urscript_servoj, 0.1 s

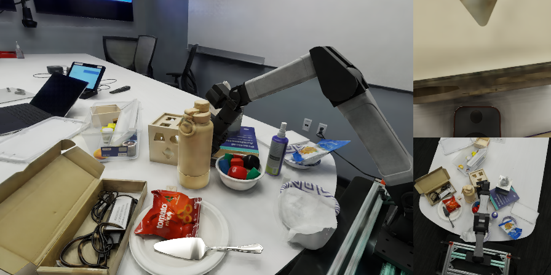R joints 5 135 103 -28 -11 -18, 528 66 37, 47 23 -85, 44 -90 0, 56. Camera 74 569 429, 62 -65 -44, -70 -71 7
servoj([0.0900, 2.3575, 1.8023, -0.4924, -0.1877, -0.3119])
rq_move(62)

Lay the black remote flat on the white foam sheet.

servoj([0.0903, 2.3746, 1.7925, -0.4884, -0.1944, -0.3086])
rq_move(64)
